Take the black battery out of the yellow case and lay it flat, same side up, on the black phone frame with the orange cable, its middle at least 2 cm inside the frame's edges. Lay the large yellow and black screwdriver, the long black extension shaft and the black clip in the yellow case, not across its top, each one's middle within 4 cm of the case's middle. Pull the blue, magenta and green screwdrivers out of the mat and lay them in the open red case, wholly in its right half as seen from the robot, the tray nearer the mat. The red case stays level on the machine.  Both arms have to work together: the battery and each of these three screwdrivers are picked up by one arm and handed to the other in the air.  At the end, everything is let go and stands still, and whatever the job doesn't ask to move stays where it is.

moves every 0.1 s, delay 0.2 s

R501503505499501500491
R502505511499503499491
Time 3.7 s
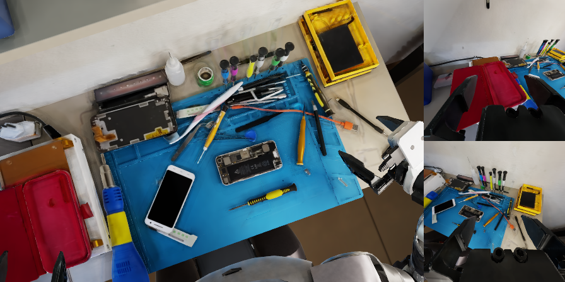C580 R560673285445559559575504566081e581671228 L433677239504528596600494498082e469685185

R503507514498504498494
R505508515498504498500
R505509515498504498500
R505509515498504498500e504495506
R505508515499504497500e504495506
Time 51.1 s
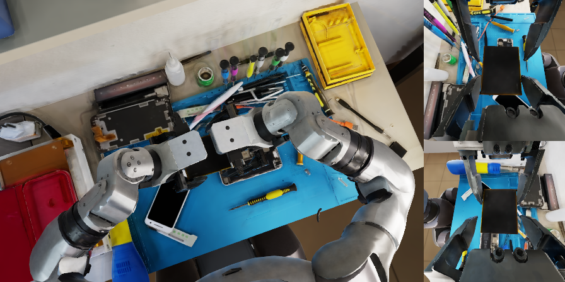C580 R503691279438574475465502594078e567665266 L497693278561577519531499405067e445666236

L500498501
R503497501 L497498500
R506493502 L494498500
R508488503 L491498500
R509486504499501500500 L492499499
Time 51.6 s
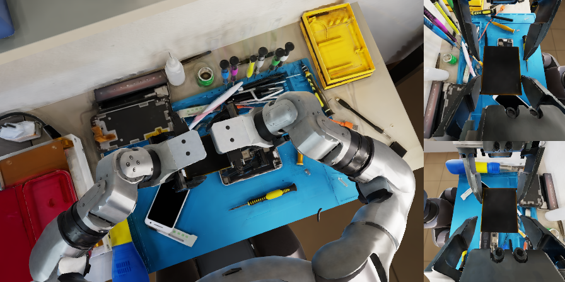C580 R503691280438575476466501594078e567665266 L496693278561577519532499405067e445666236

R510487504499502500500 L491500499
R512488504499503500500 L491500500
R513490505500505500500 L490500501
R515492505500506500500 L490500502500499499490
R516495505499508500500e514491492 L489501503
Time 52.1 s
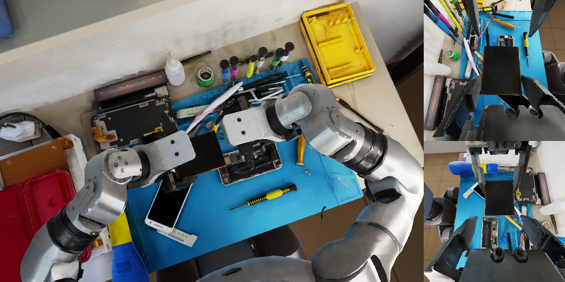C580 R507686282437575478468501595078e570661266 L492692277561577519531499405067e443665233

R516496505499508500500e514491491 L489501504
R515498505499509500500 L489501506
R514499505500509500500 L490501506501499500490
R516500506500510500500 L490502506
R516499507500510499500 L491502507
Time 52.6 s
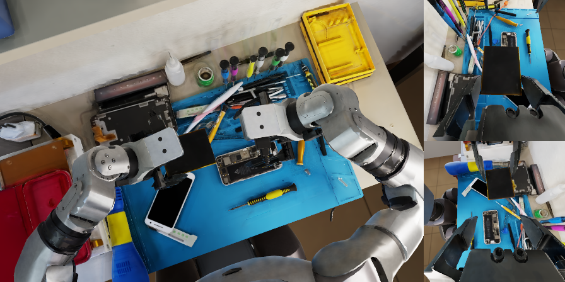C580 R514685284436575484479503598078e575659263 L488693279561577519532498405067e441664232

R516499507500510500500 L491502507500499500490
R516499507500511499500 L491503508
R517500507500511499500 L491502507
R517499507501510499500 L491502508501499501490
R518500507500510499500 L492502508
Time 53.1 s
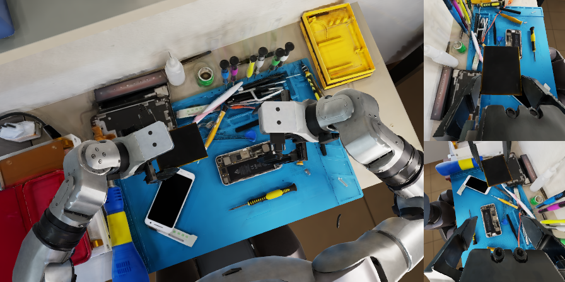C580 R521685286435576493494504600078e579658258 L484694281561577520534498406067e441663231

R517499507500510499500 L491502508
R517499507500511499500 L492502508
R517500507500512499500 L492502508500499500490
R518501507500512499500 L492501508
R518501508500511499500 L493501508
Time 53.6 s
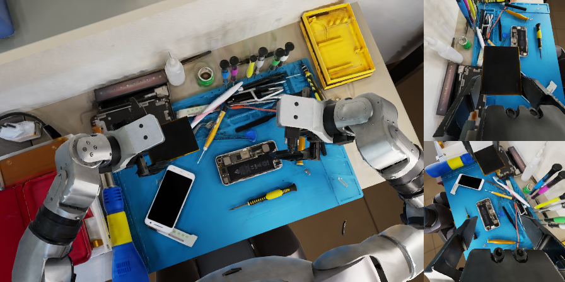C580 R527686289436577502509504600078e582658254 L480695284560577521535498406067e441663232

R517501508500511499500 L493501508
R517502509500512499500 L493502508
R518503509500513499500 L492502508
R518503509500514498500 L493501508501499500490
R518504510500514498500 L493501508
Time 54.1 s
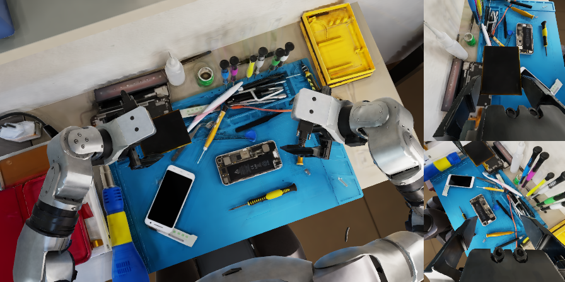C580 R534686291438578512524504597078e584658251 L477696287560577522536498407067e441662233

R518504510499514498500 L493501508
R518505510499514498500 L492501509
R519506511499515498500 L492501508
R518508511499516498500 L493502508
R518508511499516497500 L493502508500500500490
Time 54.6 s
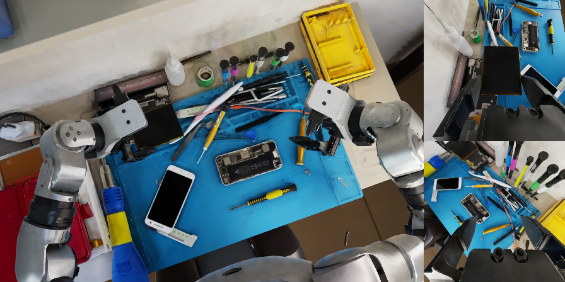C580 R539688295442579522542505591078e584660249 L473697291560577523538498407067e442662235

R517508511499517497500 L493503508
R516508512499517497500 L493504507501499501490
R515510512499517497500 L493504507
R515511512499516497500 L494504507
R515512512499516497500 L494505507
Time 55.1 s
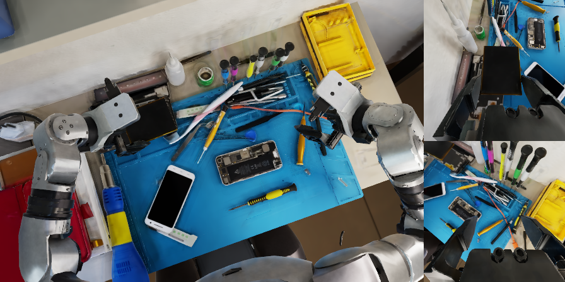C580 R544691300450580534561505579078e582663249 L470699293560577523539498408067e443662237

R515512511498515497500 L495506506
R514512511498514497500 L495507505
R513513510498513497500 L496507505
R511510506499509497500 L498504504
R510509505499508497500 L499504503
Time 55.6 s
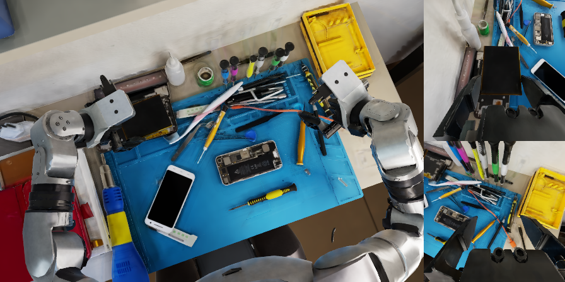C580 R548694306459581542576504565078e579667251 L467702296559577524540498408067e445662239

R510509506499507497500 L498504503
R509510506499508498500 L499504503
R509509505499507498500 L499504502
R508508505499506498500e500499501 L499504502
R508507505499505497500e501498501 L499504502
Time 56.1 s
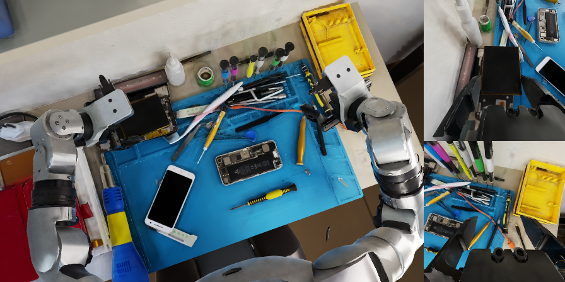C580 R550698309465582546583504556078e576670252 L466705297559577524540498408067e447663240

R504507504499503499500 L500503502
R503505502 L500501502
R503505502499502500500 L501500502
R503505502 L500501502
R504506502499503499500 L501501502
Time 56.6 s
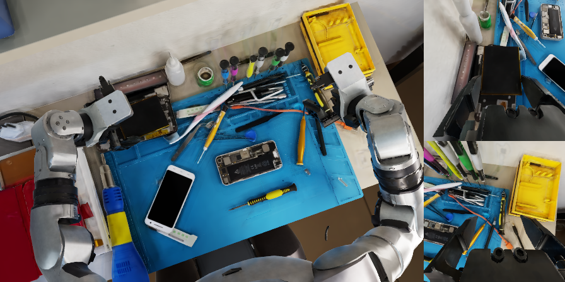C580 R553700311470583548586502551078e576670253 L466707297559577524540498408067e448663241

R504505502 L501501502
R504505502 L501500502
R505505502500502498500 L500500502
R505504503 L500500502
R504504502500502498500e503497500 L501501501
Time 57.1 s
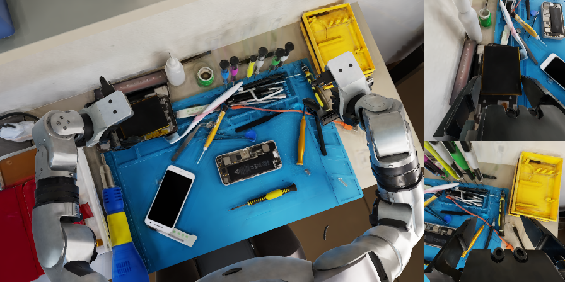C580 R553702312471583548587503549078e575670253 L465708297559577524540498408067e448664241

R505504503 L501501501
R502504501499501500500 L501501501
R502506501 L501502501
R503505501499502499500 L501502501
R502505502 L501502501
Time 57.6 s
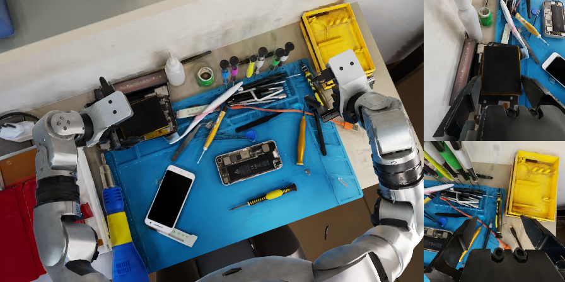C580 R554703313473583549589502546078e575670253 L465709297559577524539498408067e449664242

R503504501
R503503500 L501500501500501500514
R503502500 L501499501500501500510
R503502500 L501499501500501500507
R503502499
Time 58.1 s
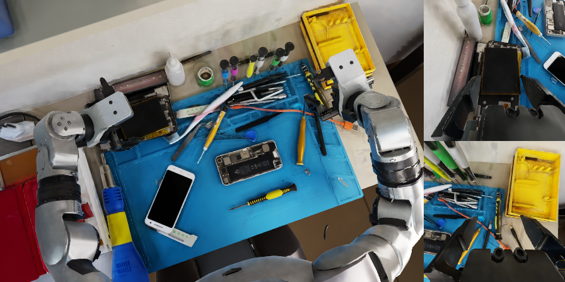C580 R554704314473583549589503545078e575670254 L465710297559577524539498408073e449664242

R503501499
R502501500
R501500500
hold
hold
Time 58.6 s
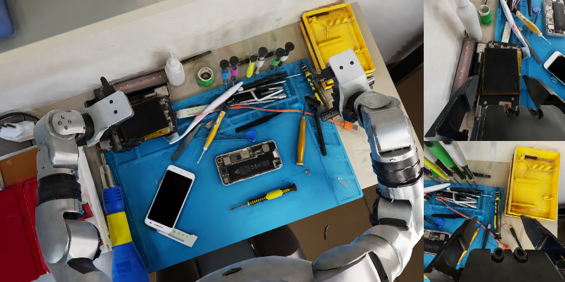C580 R555704314474584548589502545078e575670254 L465710297559577523539498408077e450664243

hold
R500500500501500500460
R500500500500500500460
R500499500500500500461
R500499501500501500480
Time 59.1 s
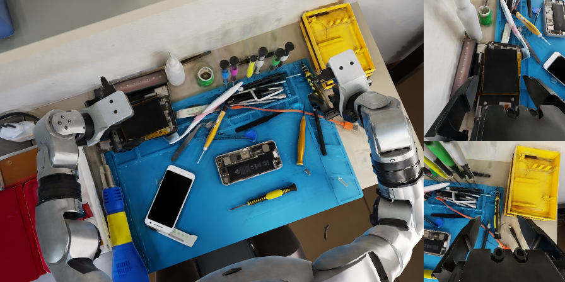C580 R555704313474584548589501545055e575670254 L465710297559577523539498408077e450664243

R500500500500501500492
hold
hold
hold
R500504500 L500496500
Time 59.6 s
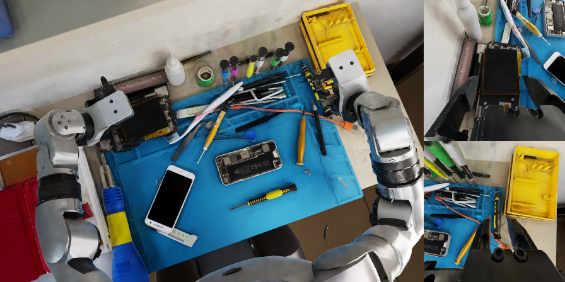C580 R555704314475584549590501544026e575670254 L465710297559577523539498408077e450664243

R500508500 L500492500
R500513500500501500500 L500488500
R500516499 L499487500
R500517499 L499485499
R500516499 L499485498
R500516499 L498485497
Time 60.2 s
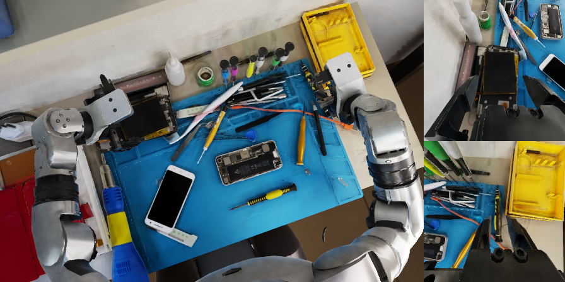C580 R555708314475583549590502544026e574672252 L466706297559577523538498408077e448663242

R500516500 L499487495
R501514500 L498488494
R500512499 L498489492
R500511498 L498489491
R499509499 L498489491
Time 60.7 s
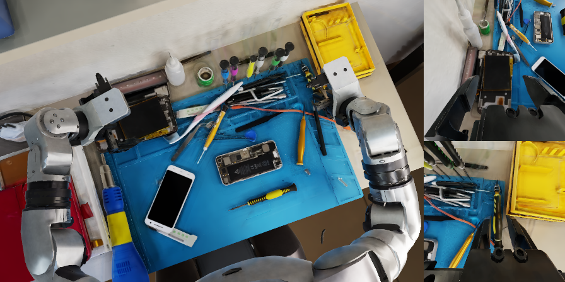C580 R555714314475583550590501543026e573674251 L465700296559577523538499407077e445661239

R500507498 L499490491
R500505498 L499491492
R500503498500500500480 L498494494e492494493
R499503498500500500480 L498496498e495494496
R500502499500500499488
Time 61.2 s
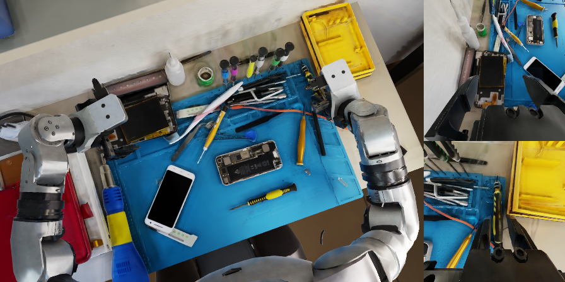C580 R555716314475583550590501543022e573674251 L465696292559577523538498407077e442660236

R500502498499500500489
R500502498499500500489
R500502498499500500489 L498499501
R500498498 L500498499503498499463
R499493498 L502496496505497497463
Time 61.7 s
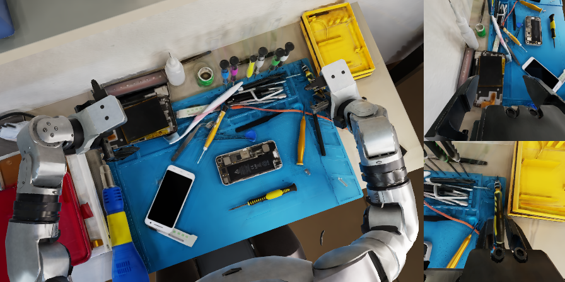C580 R555716314475583550590501543017e573674250 L465696291560577522538498408077e441659234

R499487497 L505495493507497495476
R499482499 L507493493508497494495
R499479502 L508491493509497494500
R498479502 L508490492510497494500
R498479502 L508490492510496493500
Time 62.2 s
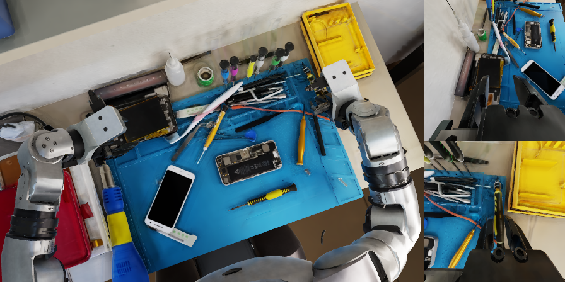C580 R555713312476584548590501543017e573674251 L467695289562572531542503409041e439661229

R498479502 L508490492510496493500
R499479503 L509489493510497493500
R499479503 L508489492511497494500
R502480504e507488505 L508489492511497494500
R504481506502501501490e508487505 L507489492511497494500
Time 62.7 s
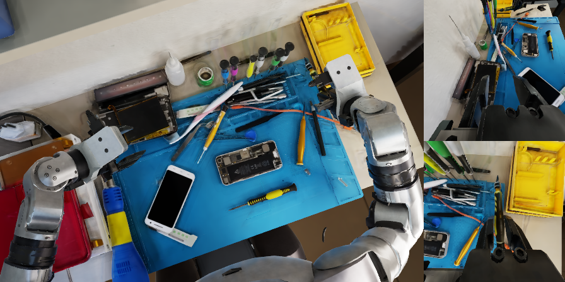C580 R555706312476584548590501543017e574672253 L470692285566561543547511413041e437664219

R506484510503502501490 L507489492511497493500
R506489512503502501490 L507490492510497493500
R510492514503502500490 L507489492510497494500
R510493515503502500490 L507489491510497494500
R510495515503502500490 L507490490510496494500
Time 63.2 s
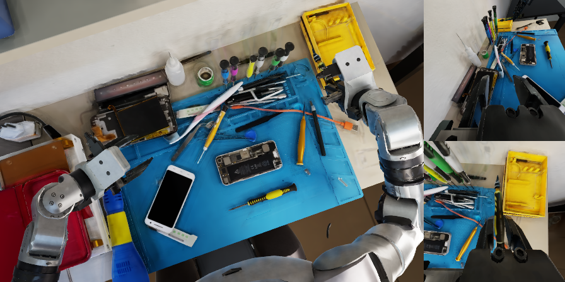C580 R558701315478584550591500541017e576668255 L473689282569548555553519417041e437666210

R512495515503503500490 L507490490510496494500
R513495515503503500490 L507490491511497494500
R512494515503502499490 L507491491511497494500
R512494516504502499490e503488505 L507492491511497494500
R512494515504502499490 L507492490510497495500
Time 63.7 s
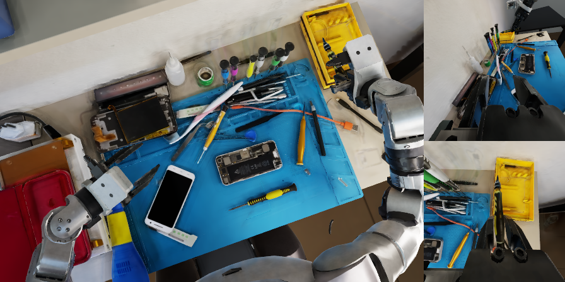C580 R562700320479583552593499538017e577665257 L476685278569533565560524424041e439668202

R511495515503502500490 L507492489510497495500
R509495515503502501490 L508493489510497495500e513511482
R511494515503503500490 L508493489510497494500e514512483
R513494515503503499490 L508494489509497495500
R510494512503502499490 L506496491506499497500
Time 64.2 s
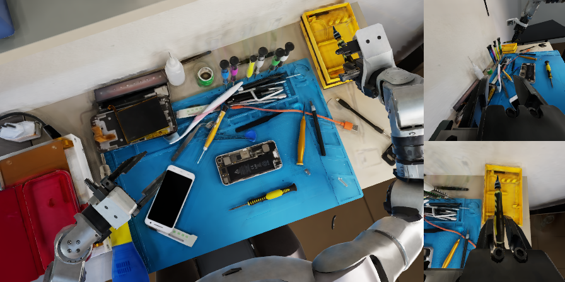C580 R566700325482582555594497535017e577661259 L479682274567516572567529431041e443671196

R509495511503501499490 L506497491505499497500
R508495511503501500490 L506497491505499497500
R508494512503501499490 L506498490505498496500
R508495512503502499490 L507497491505499497500
R506496511503501499490 L507498491505499497500
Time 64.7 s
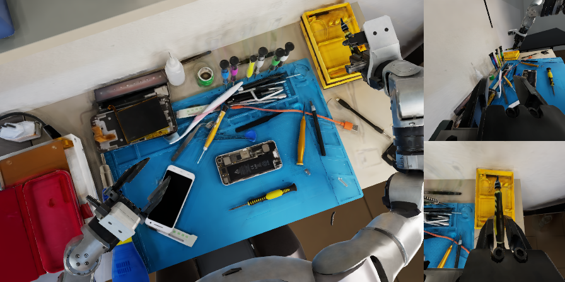C580 R570700329484581556594496533017e576660261 L481679272565505576571532437041e447674192

R505496511 L507499491504499497500
R504497510 L507500491503499497500
R503496508502501500490 L505502493
R502497507 L505502494501500498500
R501497507 L506502493501500498500
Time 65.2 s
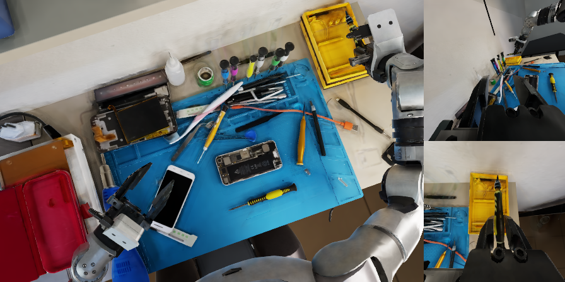C580 R572700332485580558595495531017e575659264 L482677270563496578574535442041e450676189

R501497508 L506503493501500497500
R501497508 L506503493501500498500
R500497508 L505503493
R500496508 L505503493500500498500
R500497507 L505503493500500498500
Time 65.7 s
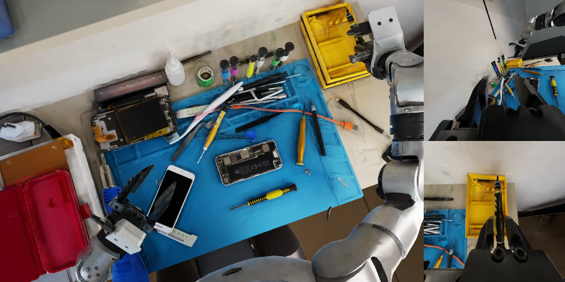C580 R572701334486580558595495531017e573659265 L483676269562491578575535444041e451677188

R500497507 L505502494500500498500
R500497507 L506503494500500498500
R499497507 L506503494
R499497507 L506503493500500498500
R499497507 L505503493500500498500
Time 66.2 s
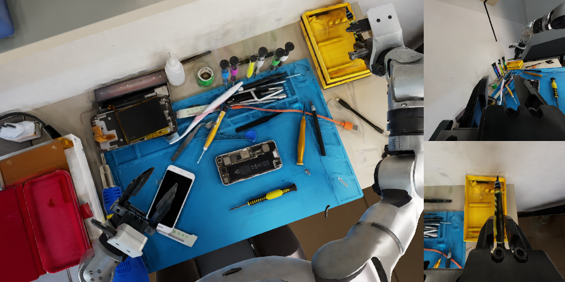C580 R572702335486580558595495530017e572658267 L484676268561488578576536446041e453678187

R499497508 L505503493
R499497506 L505504494500500498500
R499496505 L505504495
R500495504 L505504496
R500495504 L505504496
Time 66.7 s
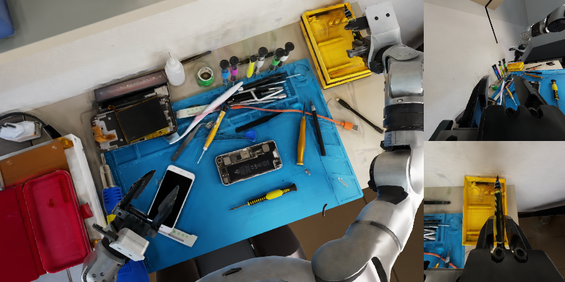C580 R572703337486580558595495530017e570658268 L484675267560484579578536448041e454678187

R499494504 L504504496
R498494504 L503503497
R499495503 L502501498
R499496503 L502500498
R500497502
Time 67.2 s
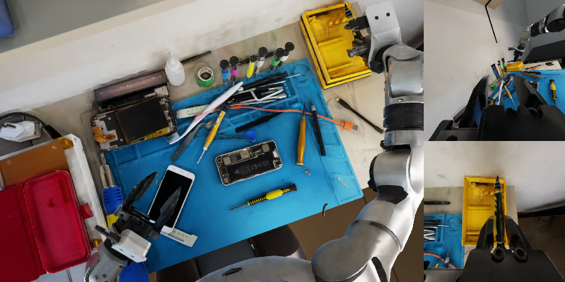C580 R572703337486580558595495531017e570658268 L485676267560485579578535448041e455678186

R501498501
hold
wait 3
R500504500501501498490
R499508501501501496490
R497511503502501495490
